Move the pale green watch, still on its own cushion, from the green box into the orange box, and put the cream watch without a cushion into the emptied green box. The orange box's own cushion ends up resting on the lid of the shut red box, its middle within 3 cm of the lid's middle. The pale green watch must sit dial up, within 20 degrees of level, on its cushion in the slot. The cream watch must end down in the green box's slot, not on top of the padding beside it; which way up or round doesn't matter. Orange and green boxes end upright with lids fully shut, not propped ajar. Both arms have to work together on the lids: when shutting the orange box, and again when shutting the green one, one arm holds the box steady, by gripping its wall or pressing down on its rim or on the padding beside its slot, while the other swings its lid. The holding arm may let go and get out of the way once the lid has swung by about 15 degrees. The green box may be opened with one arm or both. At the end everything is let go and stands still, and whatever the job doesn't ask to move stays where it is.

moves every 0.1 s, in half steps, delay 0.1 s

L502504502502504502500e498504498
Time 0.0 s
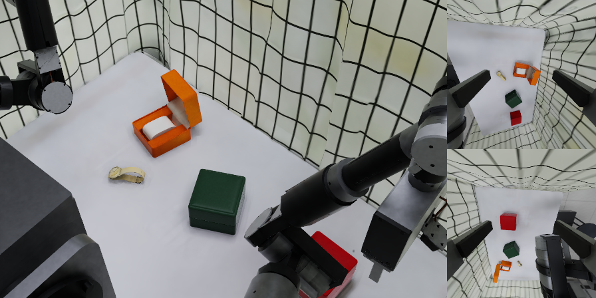C551 R560678348500600499437499422082e519681357 L423680484518596520563473572082e426686430

L507512509506514505500e497512494
L514528518507524509500e491522487
L524544525510536515500e486532480
L531558527512548517500e483542474
L537572528512556517500e477548467
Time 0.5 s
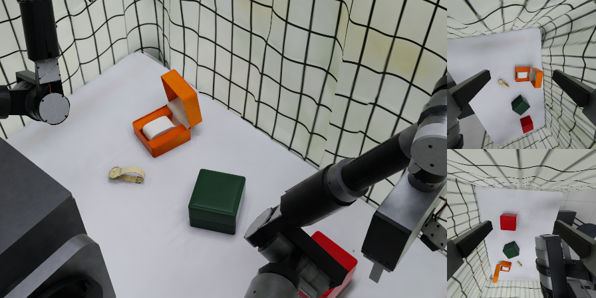C551 R560678348500600499437499422082e519681357 L428689490516596524583474549082e423692426

L546584525514562520500e474552461
L552596520514566520500e468556456
L557608510512570519500e465554452
L561614498512570517500e463552448
L564618487510570515500e461550446
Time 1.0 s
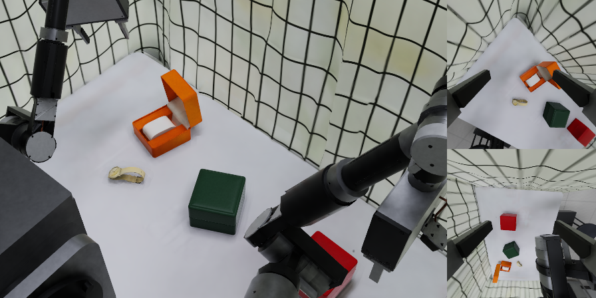C551 R560678348500600499437499422082e519681357 L443715496517595528598487485082e415705415

L561622474509570513500e461546448
L558620466507566511500e461542448
L553616457505560509500e463534450
L545604452506552505500e465530452
L537590452504544504500e468524458
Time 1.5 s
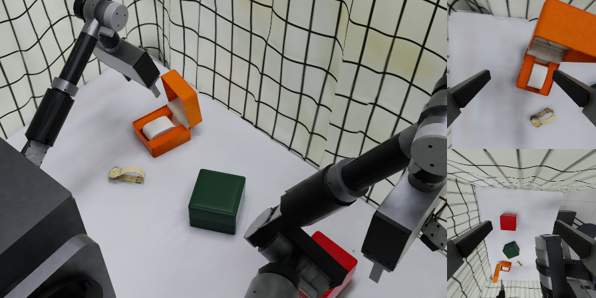C551 R560678348500600499437499422082e519681357 L458746488525594523572498431082e405716402

L529576457502536504500e475518467
L522554466502526500500e483512474
L512530477502516500500e490508483
L505512488500506502500e497502494
L502502496
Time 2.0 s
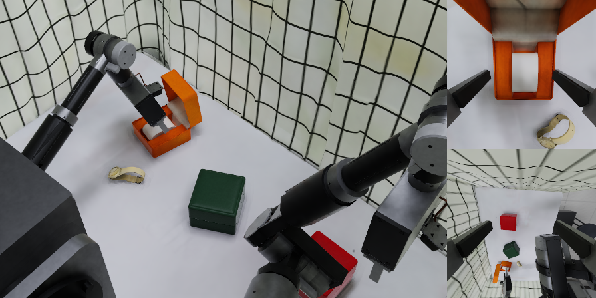C551 R560678348500600499437499422082e519681357 L463759481528594519557500418082e400719395

hold
hold
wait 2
L504510496500500500476
L504520498500500500476
L502522498500500500493
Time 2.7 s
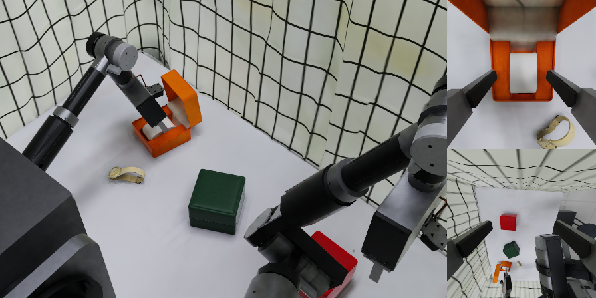C551 R560678348500600499437499422082e519681357 L464760481528594519557500418060e401719394

L500522498e510492479
L500520498e514490477
L502516496
L500508498500500500463
L500502498500500500463
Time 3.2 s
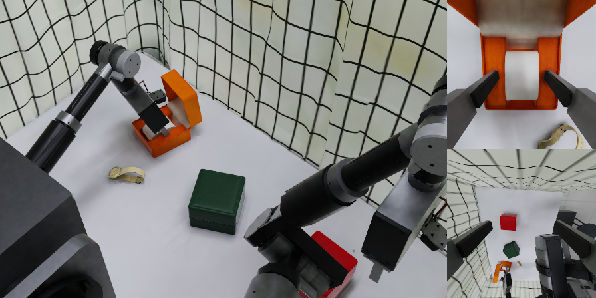C551 R560678348500600499437499422082e519681357 L464764481529594520557500418034e402718392

L500502498500502500489
L498502500500502500493
L498496500500500500493
L502498500500500500493
L502488500
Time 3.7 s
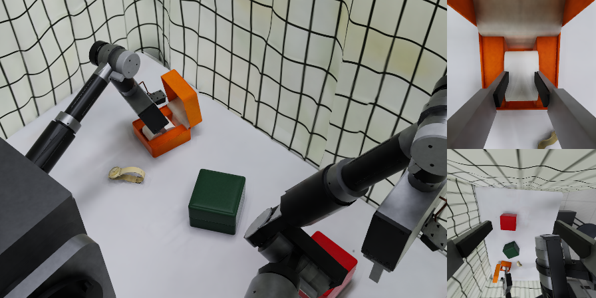C551 R560678348500600499437499422082e519681357 L464764481529594519556500417031e402718392

L500478500
L498478498
L500476498
L498476498e513490495
L496476498e513492493
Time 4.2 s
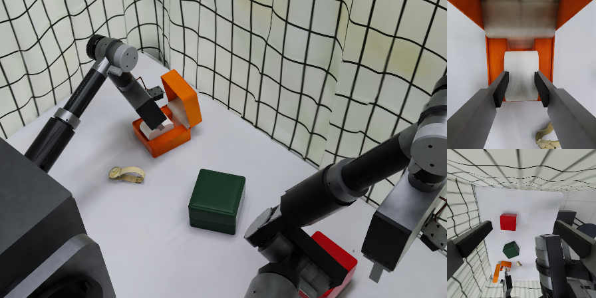C551 R560678348500600499437499422082e519681357 L463759480528594519556500417031e403717392

L494476495
L494476497
L496476498
L498476498
L498476500
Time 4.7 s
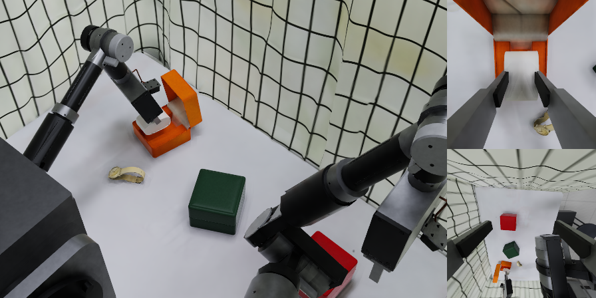C551 R560678348500600499437499422082e519681357 L461753479528594519556499417031e405716392

L500474500
L502484500
L502496500
hold
hold
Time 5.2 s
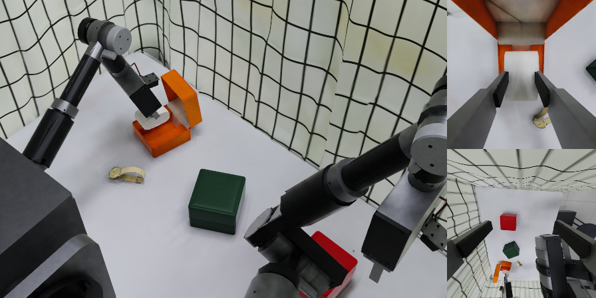C551 R560678348500600499437499422082e519681357 L461749479528594519556499417031e406716392

L500500496500498500490e498502498
L502500484502496502490e489508491
L504502466502492504490e480514482
L505506450502490504490e470520475
L507506434504488504490e461524468
L509508416504486502490e456526461
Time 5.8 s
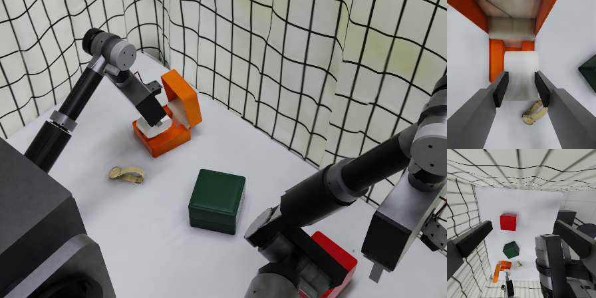C551 R560678348500600499437499422082e519681357 L464749469525594523564502423031e400719387

L510512403502488502490e450526459
L507514392502488502490e448524458
L506512384502488500490e444522456
L503512380500490498490e444518458
L500512383498490498490e448514460
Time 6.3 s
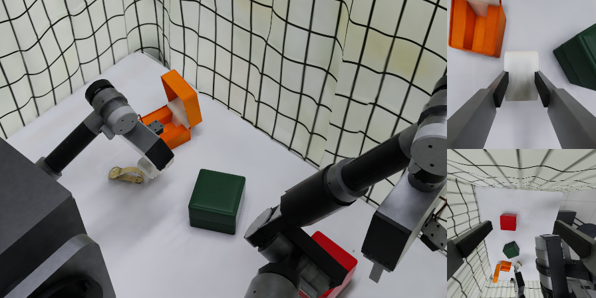C551 R560678348500600499437499422082e519681357 L466752440522594527573502432031e387725376

L497512391498492498490e453510465
L496508407498494498490e459508472
L493506429498496498490e470506479
L496504457e481504488
L498502484e492500495
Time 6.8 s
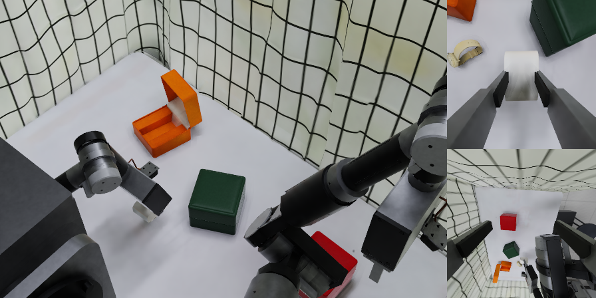C551 R560678348500600499437499422082e519681357 L465754418522594526577500436031e378727369

hold
hold
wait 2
L501510494
L499518488
L497522486
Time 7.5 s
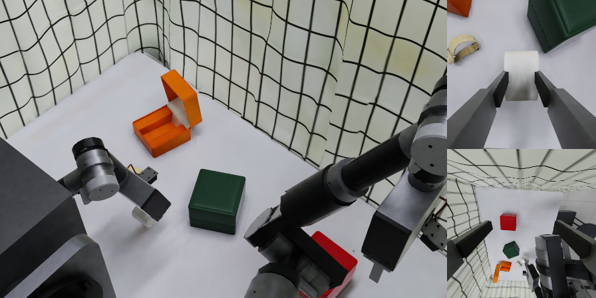C551 R560678348500600499437499422082e519681357 L465755417522594526577500437031e376727368

L497522486
L497522486
L497522488e488496481
L497522488e488496479
L497522486
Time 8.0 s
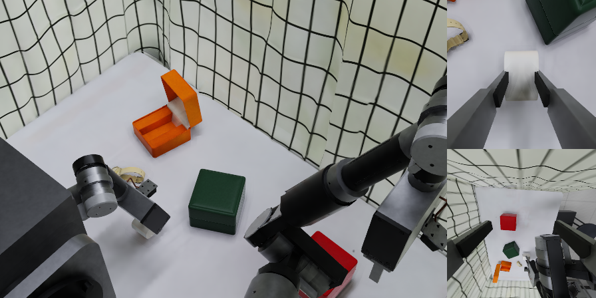C551 R560678348500600499437499422082e519681357 L464761413522594527577500436031e372727366

L499512490
L498512496
L500516496
L498514496
L500512498
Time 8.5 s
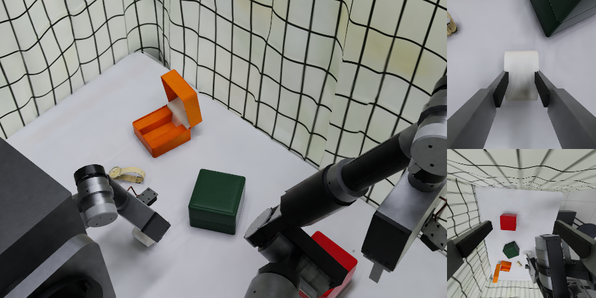C551 R560678348500600499437499422082e519681357 L464765412522594527577500437031e370727364

L500514500
L500508500
L500502500498500500524
L500500500498500500524
L500500500500500500507
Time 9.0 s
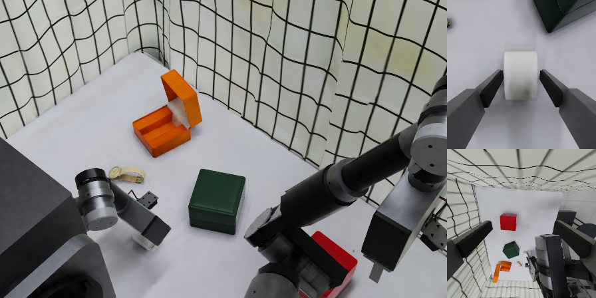C551 R560678348500600499437499422082e519681357 L464767411522594526577500436054e370727364

hold
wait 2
L500490500
L500482500
L500480502e509494489
L502478500e511494491
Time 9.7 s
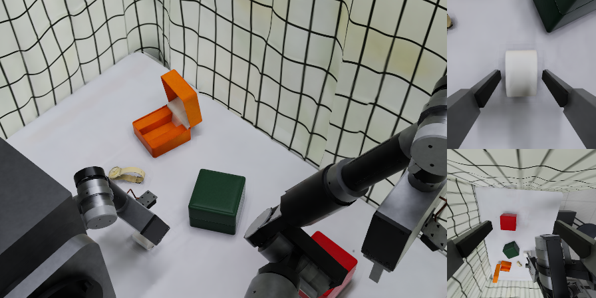C551 R560678348500600499437499422082e519681357 L464764411522594526577500436054e371727364

L504480498500500500510
L508480501500500500510
L506488503
L502496500
hold
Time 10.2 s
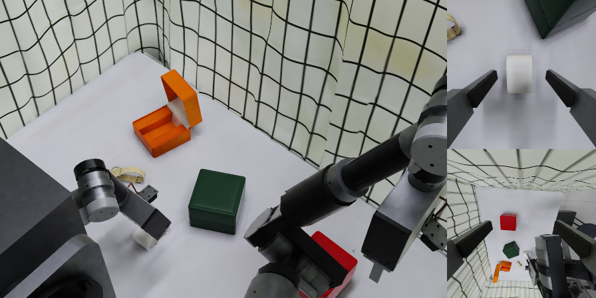C551 R560678348500600499437499422082e519681357 L464761411521594526577500436064e374726364

hold
L496494516500496500500e505502509
L484474555502486502500e523504533
L470448597501476506500e544506563
L459424620497468506500e563502587
L455404624496462502500e570494598
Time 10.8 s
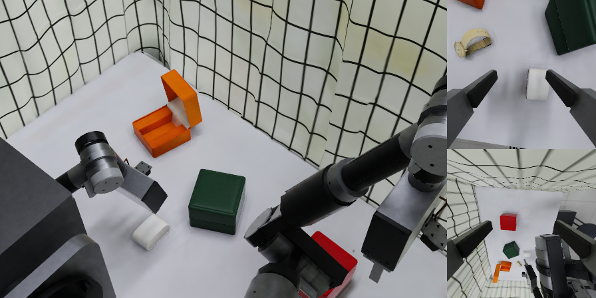C551 R560678348500600499437499422082e519681357 L457751428513595527587503450064e381726374

L454396612496464500500e570486600
L458402590494468497500e565480593
L467418563494474495500e551478574
L480448536496486498500e532484544
L494480515e512494517
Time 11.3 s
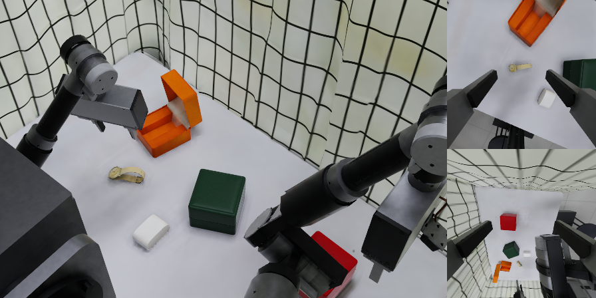C551 R560678348500600499437499422082e519681357 L447728449507597525597500475064e395723394

L502496504
hold
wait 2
R502500502498498498500e498502500
R507502507497494492500e496508498
R514502516493488485500e493516493
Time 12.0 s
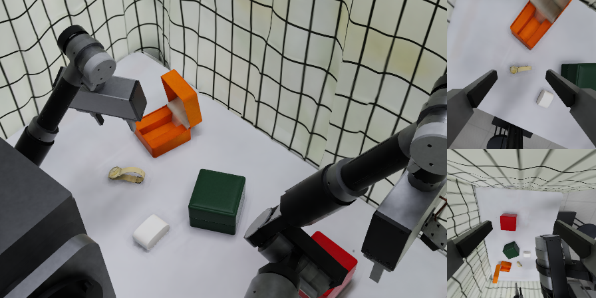C551 R560678348503600498438500421082e518682357 L447728449507597525597500475064e397722396

R521502528488482479500e489524491
R524504543485476472500e485532486
R520506558485470468500e482540482
R514510574485464466500e480544478
R502516593486458464500e476548475
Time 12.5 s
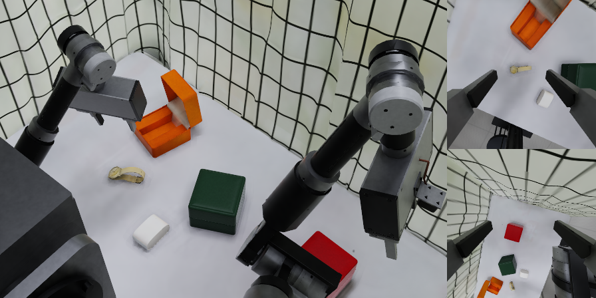C551 R566679362531594491461504408082e514691353 L447728449507597525597500475064e397722396

R484524611487454467500e475550471
R463538625489450469500e473550467
R438556634491448473500e471552465
R407576635492444479500e472552461
R380596628493442487500e470550459
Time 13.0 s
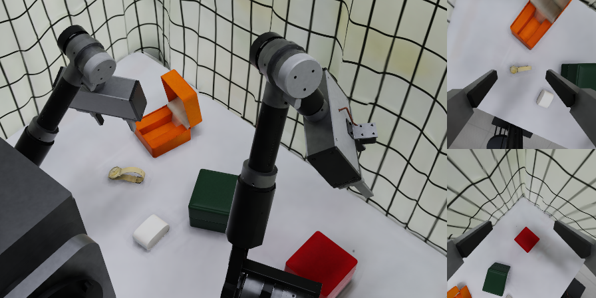C551 R553691397558581507510501400082e508704344 L447728449507597525597500475064e397722396

R357616614493444493500e470546459
R335630593492446499500e470544457
R322642566491450507500e472540457
R315646537489454513500e474536459
R318644509488460515500e474532459
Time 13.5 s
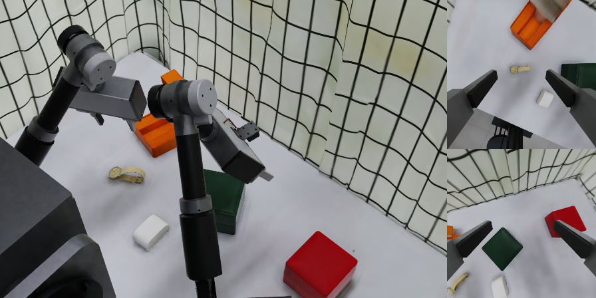C551 R508727421546584528557497418082e500715333 L447728449507597525597500475064e397722396

R331636486488466517500e478530461
R346622470486470517500e479524466
R369602462488476515500e483520470
R394582461489484513500e486516476
R423560466491490511500e490510483
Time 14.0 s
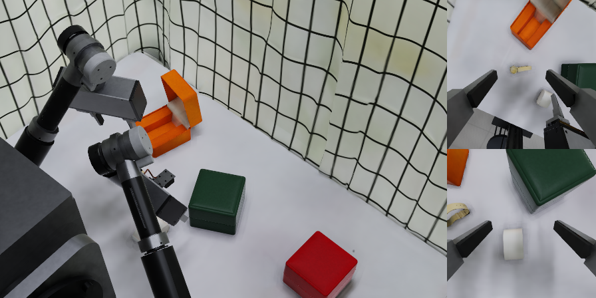C551 R469757414525593528576499435082e496721325 L447728449507597525597500475064e397722396

R458534480495494506500e495506489
R485512490e498502496
R496502498
hold
hold
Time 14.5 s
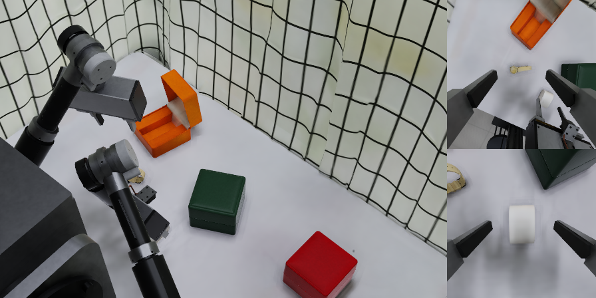C551 R464761411522594527577500437082e494722323 L447728449507597525597500475064e397722396

hold
R498510500500500500482
R498520500500500500482
R500524500500500500494
R500526500
R500524498
